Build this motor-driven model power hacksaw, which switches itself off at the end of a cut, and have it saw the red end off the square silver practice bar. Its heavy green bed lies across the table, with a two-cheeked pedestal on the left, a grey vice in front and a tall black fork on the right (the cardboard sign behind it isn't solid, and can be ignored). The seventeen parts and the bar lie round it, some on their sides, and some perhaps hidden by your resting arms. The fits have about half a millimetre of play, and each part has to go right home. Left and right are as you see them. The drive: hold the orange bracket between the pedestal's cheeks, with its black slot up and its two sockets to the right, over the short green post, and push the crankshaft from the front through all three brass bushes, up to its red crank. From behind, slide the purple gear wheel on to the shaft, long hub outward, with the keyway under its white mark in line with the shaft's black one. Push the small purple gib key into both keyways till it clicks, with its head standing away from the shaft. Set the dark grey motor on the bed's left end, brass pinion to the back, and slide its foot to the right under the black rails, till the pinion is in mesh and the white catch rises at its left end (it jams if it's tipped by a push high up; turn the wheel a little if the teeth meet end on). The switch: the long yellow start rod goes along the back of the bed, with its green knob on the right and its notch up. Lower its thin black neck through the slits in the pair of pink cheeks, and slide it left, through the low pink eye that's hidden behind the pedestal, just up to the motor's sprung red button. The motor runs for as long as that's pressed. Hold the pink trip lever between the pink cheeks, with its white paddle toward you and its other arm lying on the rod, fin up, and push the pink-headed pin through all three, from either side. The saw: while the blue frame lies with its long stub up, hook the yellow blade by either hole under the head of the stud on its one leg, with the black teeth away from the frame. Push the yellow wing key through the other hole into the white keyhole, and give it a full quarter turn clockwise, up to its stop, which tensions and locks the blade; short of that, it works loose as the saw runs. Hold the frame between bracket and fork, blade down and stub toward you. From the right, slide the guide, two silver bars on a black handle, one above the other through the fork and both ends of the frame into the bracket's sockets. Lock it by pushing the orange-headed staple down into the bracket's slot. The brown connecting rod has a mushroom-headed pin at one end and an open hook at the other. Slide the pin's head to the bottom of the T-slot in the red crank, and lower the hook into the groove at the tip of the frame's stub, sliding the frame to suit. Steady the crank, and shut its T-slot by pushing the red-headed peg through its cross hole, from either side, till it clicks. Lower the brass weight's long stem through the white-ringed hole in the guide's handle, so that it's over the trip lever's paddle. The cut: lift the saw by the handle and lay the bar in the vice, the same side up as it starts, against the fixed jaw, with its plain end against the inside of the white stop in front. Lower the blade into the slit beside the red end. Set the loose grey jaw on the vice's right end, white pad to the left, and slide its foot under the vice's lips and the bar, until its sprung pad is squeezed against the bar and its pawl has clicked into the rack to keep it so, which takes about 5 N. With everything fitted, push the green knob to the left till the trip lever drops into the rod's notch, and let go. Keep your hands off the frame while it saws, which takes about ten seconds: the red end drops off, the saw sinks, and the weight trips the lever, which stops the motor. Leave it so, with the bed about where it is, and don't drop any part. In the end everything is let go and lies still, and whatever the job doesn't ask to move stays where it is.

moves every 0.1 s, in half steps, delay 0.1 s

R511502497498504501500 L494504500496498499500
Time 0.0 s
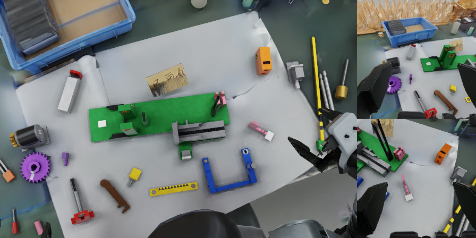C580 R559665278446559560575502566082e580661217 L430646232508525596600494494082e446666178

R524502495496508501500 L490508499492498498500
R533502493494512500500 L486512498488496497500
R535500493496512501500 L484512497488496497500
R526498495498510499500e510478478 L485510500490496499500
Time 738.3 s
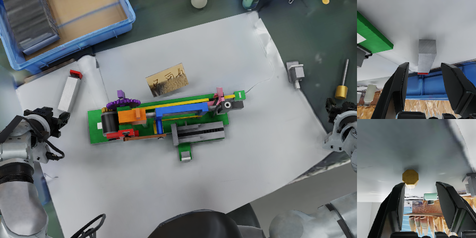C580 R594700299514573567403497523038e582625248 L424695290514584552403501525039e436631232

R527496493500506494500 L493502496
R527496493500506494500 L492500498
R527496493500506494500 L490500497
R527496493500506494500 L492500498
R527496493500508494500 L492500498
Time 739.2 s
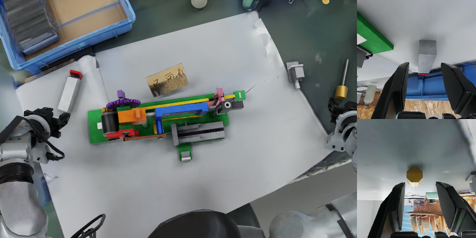C580 R596699299516572567403498524038e582625248 L424695290514584552403501525039e436631232

R512500495 L492500498
R512500495 L492500498
R512500495 L490500497
R514502496 L492500498
R515504498 L492500498
R516506501 L492500498
R516506501501506498500 L492500498
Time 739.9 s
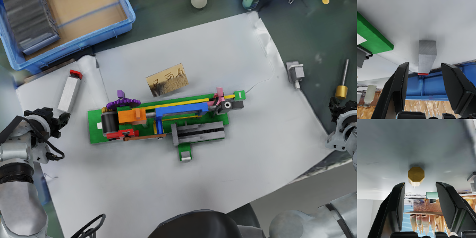C580 R597699299516572567403499524038e581625248 L424695290514584552403501525039e436631232

R516506501501506498500 L492500498
R516504503501506496500 L492500498
R515502504 L492500498
R516504503 L492500498
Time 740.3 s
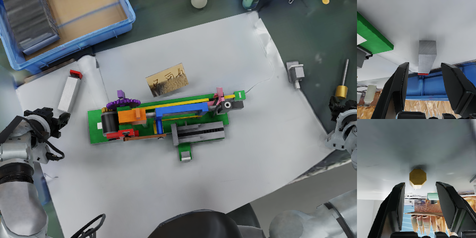C580 R597701300517572567403499525038e581626249 L424695290514584552403501525039e436631232

R518504503 L494498500
R516502503 L494498500
R514502502 L494498500
R512506501 L496500501
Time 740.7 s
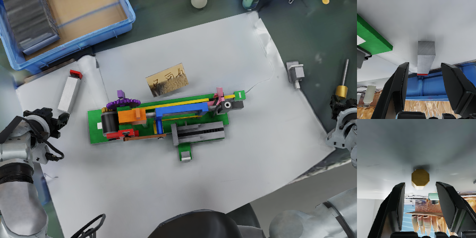C580 R598701301518572567403500526038e581627250 L424695289513585552403500525039e436631232

R512506503 L496498501
R511504505 L494498500
R512504503 L494500498
R512506503 L494500498
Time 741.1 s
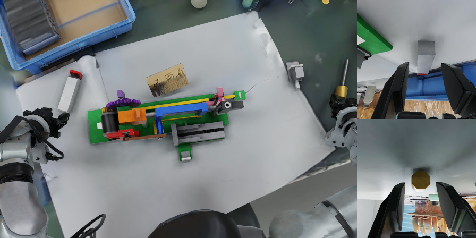C580 R598702302518572567403500525038e580629251 L423695290513585552403500525039e436631232

R513506504 L496500499
R513504506 L496500499
R513504506 L496500499
R512504503 L496500499
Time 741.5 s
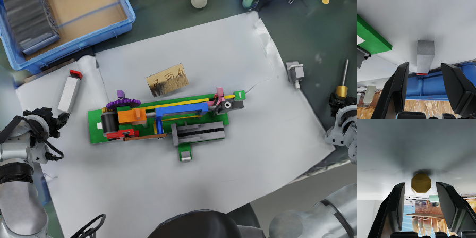C580 R599704303518572567403500525038e580630252 L423695290513585552403500525039e436631232

R512504503 L496500499
R512502501
R512504503
R513504504
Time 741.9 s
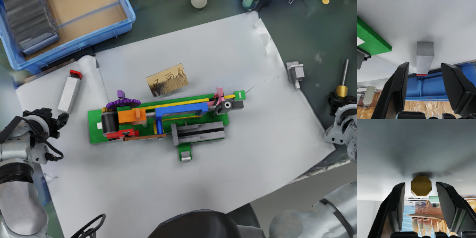C580 R599705304518572567403500525038e579631252 L423695289513585551403500525039e436631232

R513504506
R513502504
R512500501
R511500499
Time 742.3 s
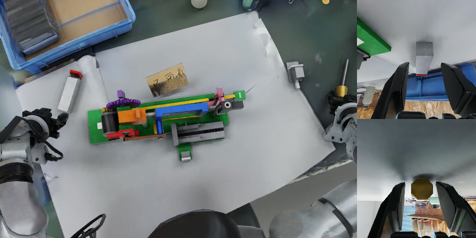C580 R599706305518572567403500525038e579632253 L423695289513585551403499525039e436631232

R511500499
R511498499
R511498499
R509498498
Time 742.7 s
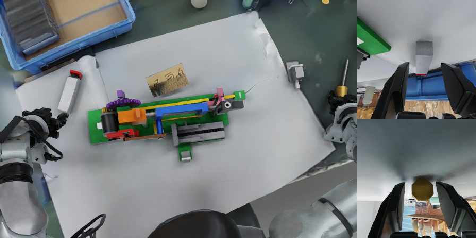C580 R599706305518572567403500526038e579633253 L423695289512585552403499525039e436631232

R511498499
R511498499
R511498499
R509498498
R509498498
R509498498
R509498498
R509498498
R509498498
R507498498
R506498500
R504498499
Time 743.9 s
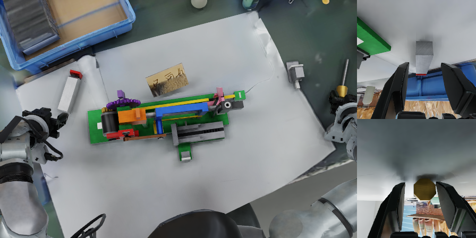C580 R600706305519572567404500527038e579633253 L423695289512585552403499525039e436631232

R504498499
hold
hold
hold
hold
R500500500
R497500503
R497500503
R497500503
R498502499
R501502498
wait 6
R498500501
R495500503
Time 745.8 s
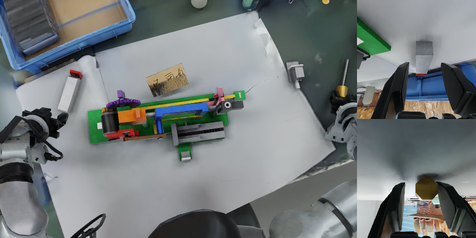C580 R601705305519572567404501527038e579633253 L423695289512585552403499525039e436631232

R493500504502498501500
R493500504
R493500504
R498500499
R501502496498500499500
R502502494
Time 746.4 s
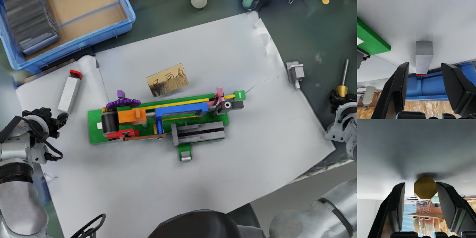C580 R600705305519571568404501526038e579633253 L423695289512585552403499525039e436631232

R504502495
hold
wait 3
R496490491
R492480483
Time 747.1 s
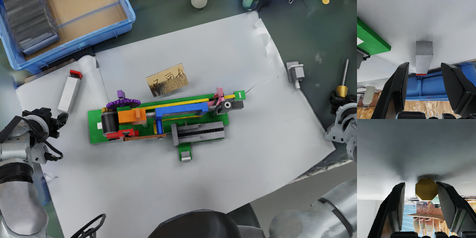C580 R601705304519571567404501527038e579632253 L423695289512585552403499525039e436631232

R485476479
R481476480
R479476477
R477476479
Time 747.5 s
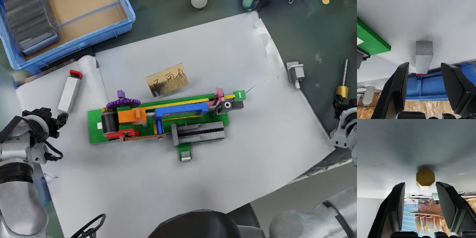C580 R600701300520571567404501528038e581627250 L423695289512585552403499525039e436631232

R481488488
R485498496
R489502501
R491500504
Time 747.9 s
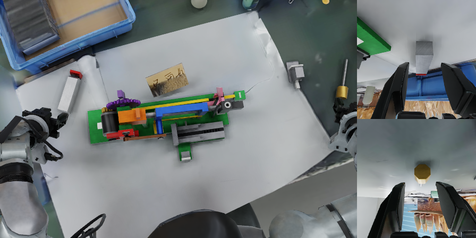C580 R599698298520571567404501528038e582624247 L423695289512585552403499525039e436631232

R493500502
R493500502
R493500504
R493500504
R493500502
R493500504
R493500504
R493500502
R493500504
R493500504
R493500504
R493500504
R493500504
R493500502
R493500502
R495500503
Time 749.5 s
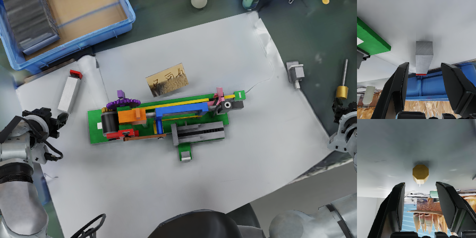C580 R598698298520572567404501527038e582624247 L423695289512585552403499525039e436631232

hold
hold
R499502504
R500504506501498502500
R502504507
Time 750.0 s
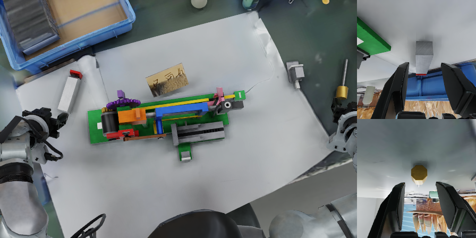C580 R598699298519572567403501526038e582624247 L423695289512585552403499525039e436631232

R507504506502498501500
R507504506
R507504506
R507504506502498501500
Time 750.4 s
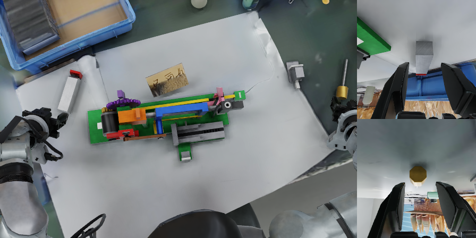C580 R598700300517571568403500524038e581626249 L423695289512585552403499525039e436631232

R507506506
R509504507
R509504507502500501500
R507504506
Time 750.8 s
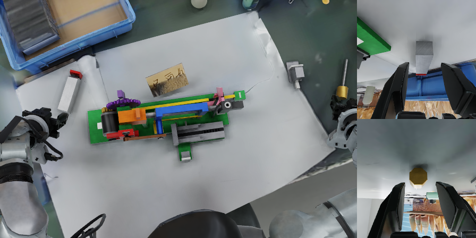C580 R598701301516571569403500522038e581627250 L423695289512585552403499525039e436631232

R507504506
R507504506
R507506504
R507506504
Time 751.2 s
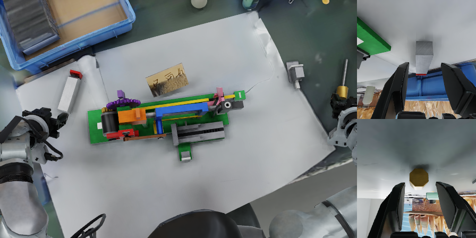C580 R599702302515571569402500522038e580628251 L423695289512585552403499525039e436631232

R507506504
R507506506
R507504506
R507504506
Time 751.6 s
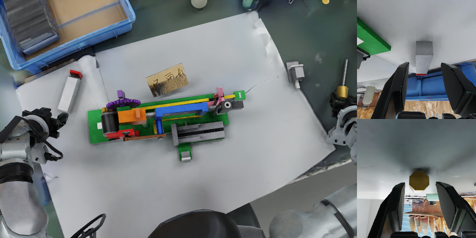C580 R599703303515571569402500522038e580630252 L423695289512585552403499525039e436631232

R507506504
R507506504
R507504504
R507502504
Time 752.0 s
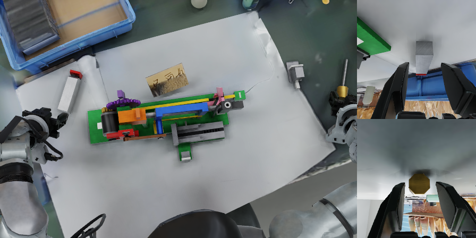C580 R599704304515571569402500522038e580631252 L423695289512585552403499525039e436631232

R505504504
R507504504
R507506504
R507504504
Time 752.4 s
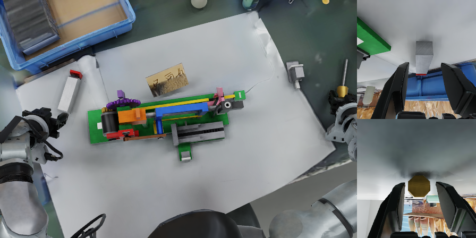C580 R599705305515571569402500522038e579632253 L423695289512585552403499525039e436631232

R505502504
R506500502
R506500500
R507500498
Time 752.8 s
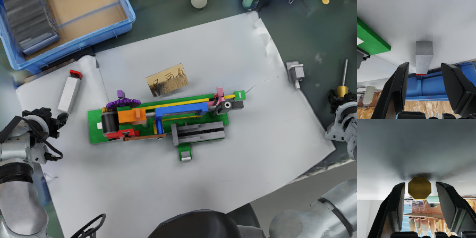C580 R599705306515571569402500522038e579633253 L423695289512585552403499525039e436631232

R505500497
R504500499
R504498499
R504498499
R504498499
R504498499
R504498499
R504498499
R504498499
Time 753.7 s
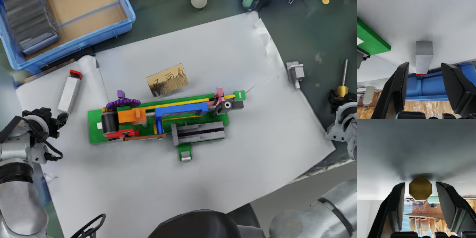C580 R599706305515571569402500522038e579633253 L423695289512585552403499525039e436631232

hold
hold
hold
R502500501500498500462
R502500501500498500462
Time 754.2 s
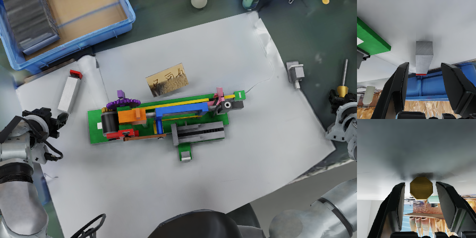C580 R600705305515571569403499522031e579633253 L423695289512585552403499525039e436631232

R502500501501500498477
R500500500501500498477
R500500500500500500477
hold
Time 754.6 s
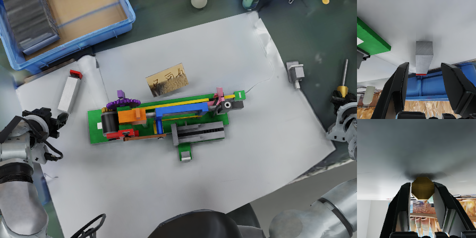C580 R600705305515571569403499522024e579633253 L423695289512585552403499525039e436631232

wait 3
L500502500
L501504502
L503508505
L501510504
L501510504
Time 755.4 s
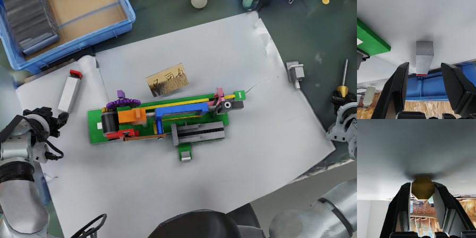C580 R600705305515571569402499522024e579633253 L423696290512585551403499525039e437632232

L501508504
L503508505
L503508505
L503508505
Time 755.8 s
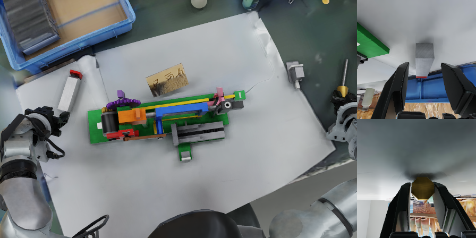C580 R600705305515571569402499522024e579633253 L423697291512585551403499525039e437633234

L503508505
L501506504
L501506504
L501506504
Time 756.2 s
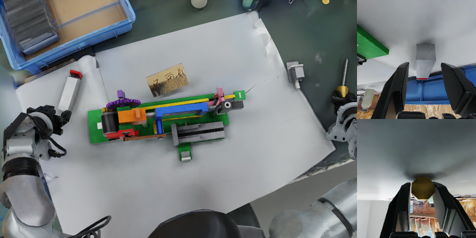C580 R600705305515571569402499522024e579633253 L424698292512585551403499525039e438634234

L501508504
L501508504
L501508504
L501508504
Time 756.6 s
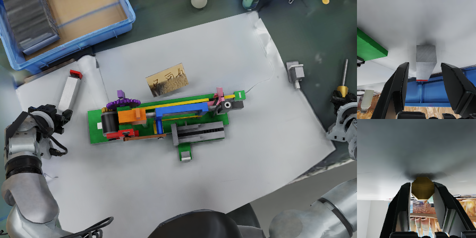C580 R600705305515571569402499522024e579633253 L424700293512585551403499525039e439636235

L501508504
L501508504
L499508504
L499508504
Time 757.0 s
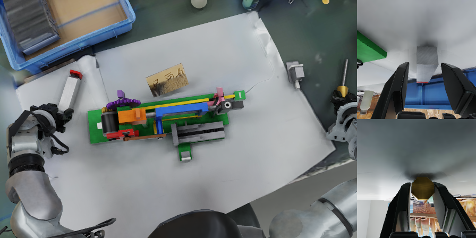C580 R600705305515571569402499522024e579633253 L424701293512585551403499525039e439637236

L499508504
L499506504
L499508502
L499508502
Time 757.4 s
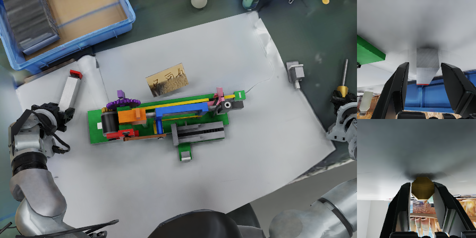C580 R600705305515571569402499522024e579633253 L424702294512585551403499525039e440639237

L501508504
L499508504
L498504501
hold
